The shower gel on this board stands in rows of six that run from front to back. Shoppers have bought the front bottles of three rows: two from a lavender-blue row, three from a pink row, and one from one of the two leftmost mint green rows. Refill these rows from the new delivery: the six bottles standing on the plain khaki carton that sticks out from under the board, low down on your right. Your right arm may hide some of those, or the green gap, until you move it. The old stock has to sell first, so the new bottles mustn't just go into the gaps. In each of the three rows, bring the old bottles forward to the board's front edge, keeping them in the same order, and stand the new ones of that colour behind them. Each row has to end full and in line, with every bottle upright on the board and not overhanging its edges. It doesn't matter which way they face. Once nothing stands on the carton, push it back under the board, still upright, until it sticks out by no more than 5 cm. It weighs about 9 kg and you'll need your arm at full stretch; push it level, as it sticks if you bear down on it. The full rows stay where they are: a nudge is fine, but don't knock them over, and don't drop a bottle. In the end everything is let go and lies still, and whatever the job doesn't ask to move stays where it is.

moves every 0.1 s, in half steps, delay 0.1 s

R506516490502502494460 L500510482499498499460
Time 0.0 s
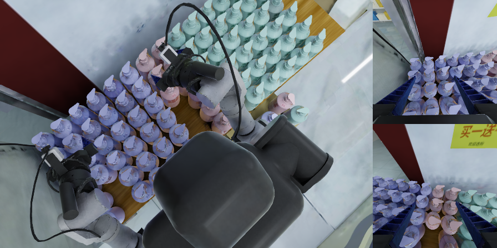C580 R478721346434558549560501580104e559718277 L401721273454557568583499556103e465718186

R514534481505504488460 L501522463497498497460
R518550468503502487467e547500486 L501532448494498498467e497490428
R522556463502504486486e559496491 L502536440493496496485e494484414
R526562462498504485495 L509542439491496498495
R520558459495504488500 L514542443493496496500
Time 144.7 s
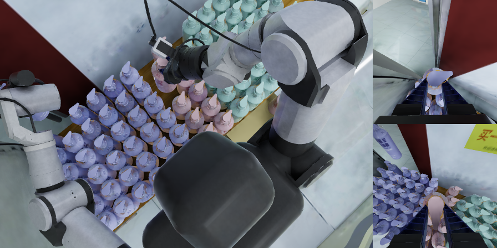C580 R480703337437572530543500590035e546589299 L359701309430567524532499595033e426666233

L508522494497500495490e556548536
L517538493493502493490e554542535
L519540493491504492490
L511534488493502493490
L505524488494500498490
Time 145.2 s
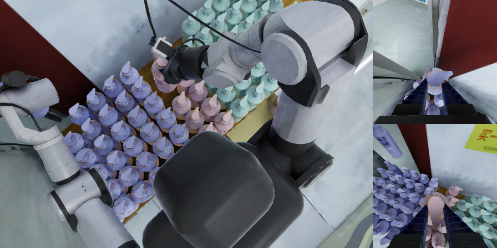C580 R480703337437572530543500590035e546589299 L359700310431568525532498595033e432672238

L505514494
L500506494
L494500492
L497502495
hold
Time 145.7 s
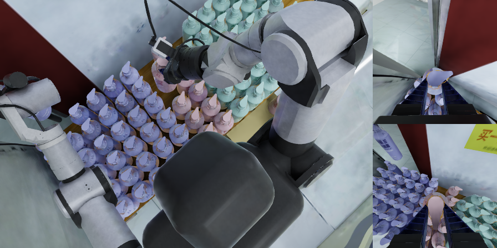C580 R480703337437572530543500590035e546589299 L360703309432569524532499595033e434674239

hold
hold
hold
R500514500 L504512496
R500528500 L507526493
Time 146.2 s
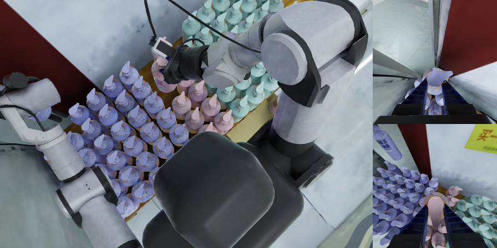C580 R480704337437572530543500590035e545590300 L360703309431569524532499595033e435675239

R501554499 L511550488499504499490
R503570497 L513564485499510499490
R504578496e475556564 L515570484499514499490e492554452
R503578497e493564571 L515570486501514499490e490550448
R500574494 L509566484501514501490
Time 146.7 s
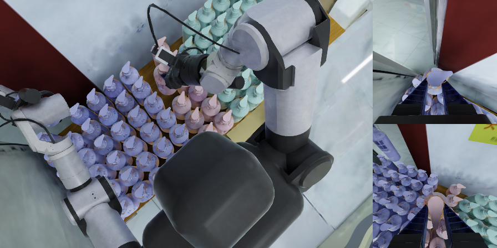C580 R481718338438572531543499590035e537599309 L363717306434570529539499592033e435686231

R500574494 L512570484500514500490
R501576496e493574556 L512570484500514500490
R503576497e509580559 L513568485500516500490
R501574496 L515570484500516500490
R500574494 L513570482500514500490e499526453
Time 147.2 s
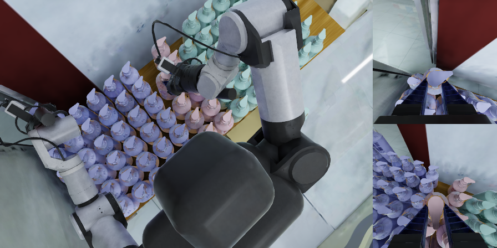C580 R480737338437572531543499590035e535617323 L366735302438569538552499586033e436697220

R501576493e509582538 L512570484499514499490e496520456
R502572491e523584537 L509566484497512500490
R502544494 L506544490500506500490
R501536493 L506540490499504499490
R501538493 L505538494
